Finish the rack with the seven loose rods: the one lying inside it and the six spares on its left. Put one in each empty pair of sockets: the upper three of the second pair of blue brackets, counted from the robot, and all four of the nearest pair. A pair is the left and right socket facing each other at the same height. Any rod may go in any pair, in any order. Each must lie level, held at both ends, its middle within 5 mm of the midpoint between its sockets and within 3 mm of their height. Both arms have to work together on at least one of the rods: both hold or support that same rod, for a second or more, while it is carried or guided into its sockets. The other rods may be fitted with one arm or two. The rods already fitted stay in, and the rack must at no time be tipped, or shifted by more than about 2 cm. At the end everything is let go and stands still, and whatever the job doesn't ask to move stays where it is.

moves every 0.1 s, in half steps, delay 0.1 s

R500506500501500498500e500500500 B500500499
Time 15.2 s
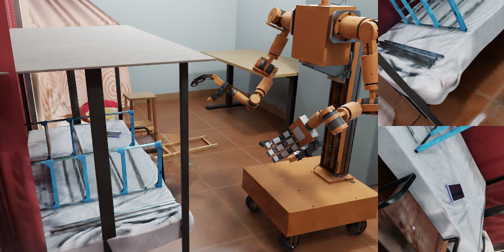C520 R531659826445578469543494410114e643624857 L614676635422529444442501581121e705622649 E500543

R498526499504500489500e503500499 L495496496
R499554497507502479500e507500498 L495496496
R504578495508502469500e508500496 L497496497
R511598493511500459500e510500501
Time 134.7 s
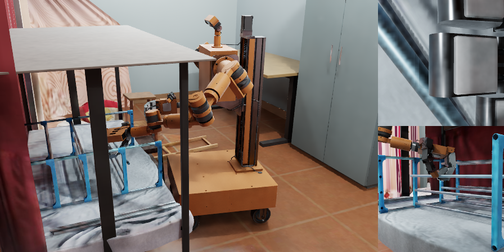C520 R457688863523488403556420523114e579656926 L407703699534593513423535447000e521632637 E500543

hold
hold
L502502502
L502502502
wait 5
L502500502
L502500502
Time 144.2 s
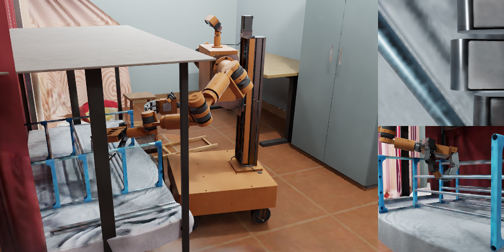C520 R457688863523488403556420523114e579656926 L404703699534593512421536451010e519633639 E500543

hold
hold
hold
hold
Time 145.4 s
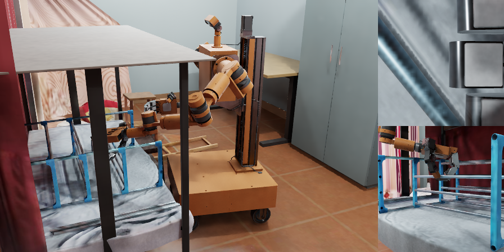C520 R457688863523488403556420523114e579656926 L404704699534593512421536451013e519633639 E500543

hold
hold
hold
L500502500500500500507
L500500500500500500507
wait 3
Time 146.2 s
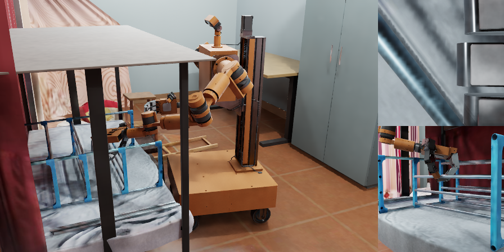C520 R457688863523488403556420523114e579656926 L404704699535593512421536451018e519633639 E500543

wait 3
L500500500500500500508
L500500498500500500508
L500502500
hold
hold
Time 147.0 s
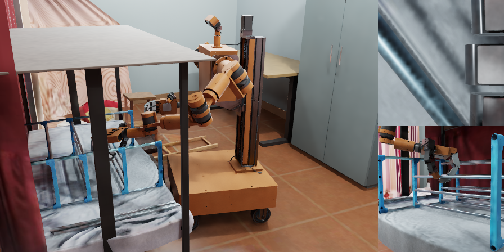C520 R457688863523488403556420523114e579656926 L404704699535593512421536451025e519633639 E500543

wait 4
L500500500500500500524
L500500500500500500524
L500500500500500500505
hold
hold
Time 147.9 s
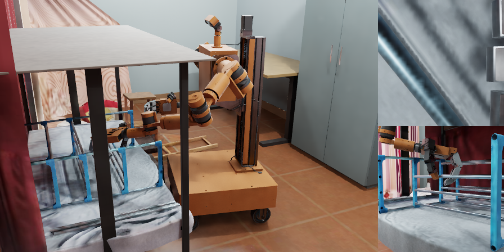C520 R457688863523488403556420523114e579656926 L404704699535593512421536451049e519633639 E500543

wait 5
L496490497
L494482497
L491476496
L489472496
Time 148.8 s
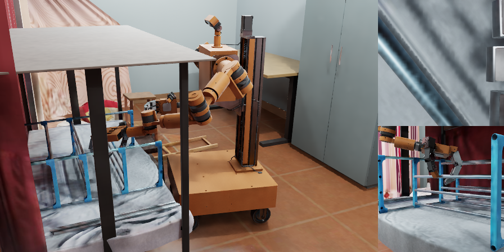C520 R457688863523488403556420523114e579656926 L404702699535593512420536452049e518630638 E500543

L489464496
L486458497
L490450498497500507500
L496446499493500515500
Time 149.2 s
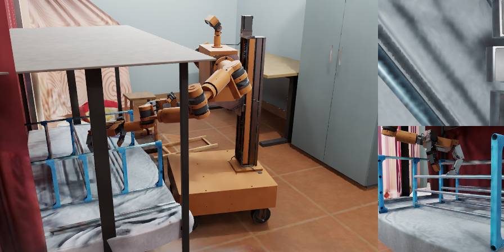C520 R457688863523488403556420523114e579656926 L401694698534593512420535451049e516623637 E500543

L500448500491500515487
L500450498491500515487
L500472498496500509500e514508492
L498494498
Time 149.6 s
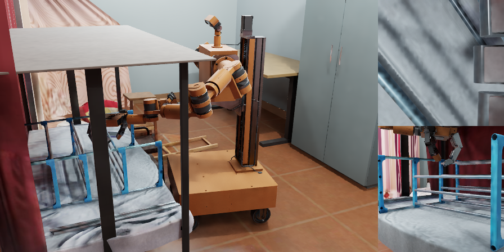C520 R457688863523488403556420523114e579656926 L401683698524597507417524450035e519622634 E500543

hold
hold
hold
hold
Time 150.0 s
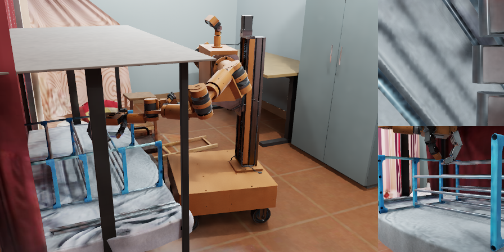C520 R457688863523488403556420523114e579656926 L401683698523597507417523450035e520623633 E500543

L498486479497496504500e510496492
L494448426495486513500e539498475
L490404358489472526500e573498457
L500368313482464533500e595492450
L515350304475464536500e598480453
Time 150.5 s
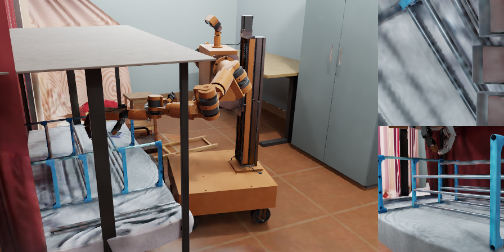C520 R458688864522488403556420523114e580656926 L399667678509600503422508438035e529622628 E500543

L527362338474472532500e584474464
L523406396480482521500e555480479
L511466461493492507500e522492492
L503498494
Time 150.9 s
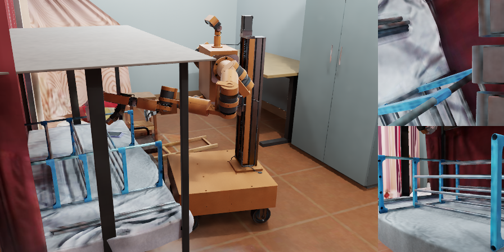C520 R457688863523488403556420523114e579656926 L403643647490599486437483425035e545618621 E500543

hold
hold
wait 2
L500504498e500502500
L498512491502498498500e500504502
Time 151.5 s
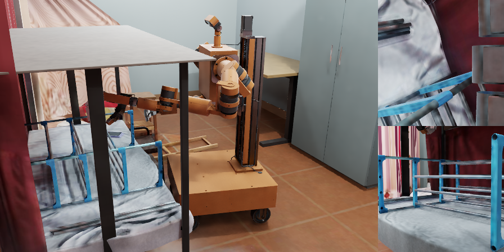C520 R457688863523488403556420523114e579656926 L404643647490599487437483424035e545618621 E500543

L492522478506496499500e495508503
L489534470510492500500e495512505
L489544459508490500500e493516505
L488554455511490498500e493518507
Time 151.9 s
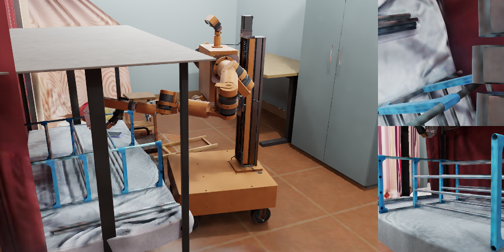C520 R457688863523488403556420523114e579656926 L402648643491599492439488422035e544620622 E500543

L489562449511490498500e490520508
L492570448511488498500e490524510
L496576448511488498500e490526510
L500580447510490500500e492528513
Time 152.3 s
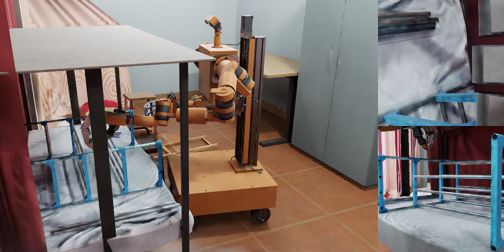C520 R457688863523488403556420523114e579656926 L400662632493600501446497416035e542624624 E500543

L503584452510492500500e492530513
L508588457509494498500e493530515
L515588462507496497500e493530515
L520590471507498497500e495530515
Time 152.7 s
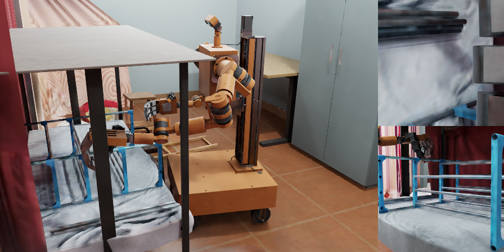C520 R457688863523488403556420523114e579656926 L401680623493599510450505413035e541631627 E500543

L523590478507502497500e495532517
L525588486505504495500e495530517
L530586491505504493500e497528516
L532580502505506493500e499528516
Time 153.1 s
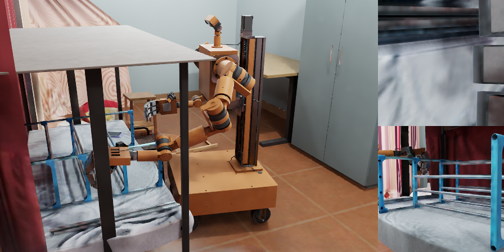C520 R457688863523488403556420523114e579656926 L406699618496599517450512414035e540637630 E500543

L533576506503508493500e499526516
L535572511505508493500e497522516
L532564512505508493500e497520514
L528554513503508494500e500518512
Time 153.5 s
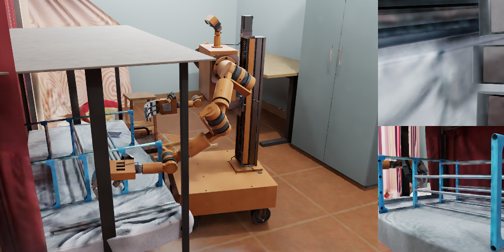C520 R457688863523488403556420523114e579656926 L413715620502598522446520418035e539642633 E500543

L524544511501506494500e500514510
L519532510503504494500e501510506
L511518504e501506504
L504506501e500502502
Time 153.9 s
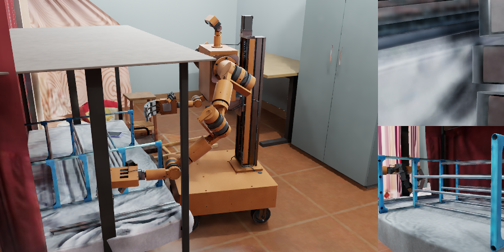C520 R457688863523488403556420523114e579656926 L418723622506597524444524421035e539645635 E500543

hold
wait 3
L500502500
L500504502
L500504502
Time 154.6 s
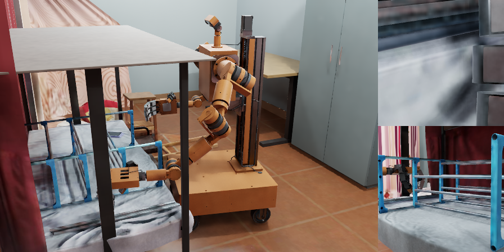C520 R457688863523488403556420523114e579656926 L418724622507597524444524421035e539645635 E500543

L499504504
L499504504
L499504504
L500504502
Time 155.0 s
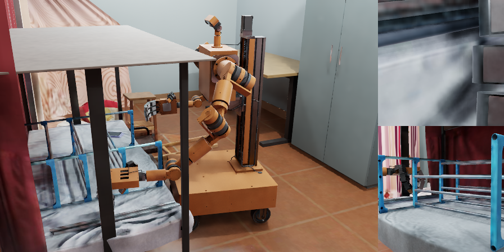C520 R457688863523488403556420523114e579656926 L418725623506597525444524421035e539645636 E500543

L500506502
L497504504
L499504504
L500504502
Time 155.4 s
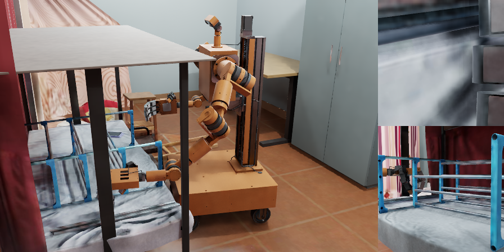C520 R457688863523488403556420523114e579656926 L418725624506597524444524421035e539646636 E500543

L500504502
L499504504
L497504504
L500506502
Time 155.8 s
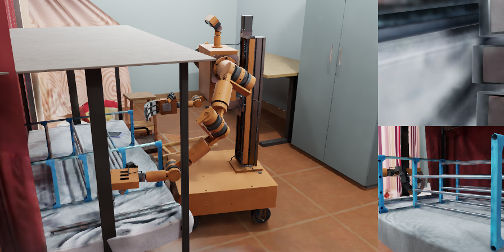C520 R457688863523488403556420523114e579656926 L418726624506597524444524421035e538647637 E500543

L500504502
L499504504
L499504504
L500504502
